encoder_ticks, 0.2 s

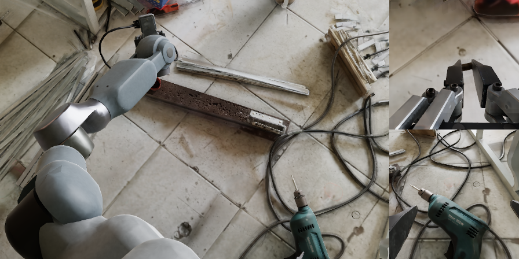R joints -113 71 28 122 13 -14 2, 301 -205 229, 80 14 -58, 16 -99 -3, 101. L joints 48 -59 -20 -49 -72 15 -42, 474 602 36, 28 50 -82, 86 -51 -1, 12. Camera 110 35 1441, 17 17 -97, 70 -71 0
757,2858,2362,3439,2193,1894,2071,101,2596,1372,1821,1496,1224,2217,1571,12

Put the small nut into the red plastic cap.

757,2858,2362,3439,2193,1894,2071,101,2614,1377,1812,1452,1220,2219,1559,3
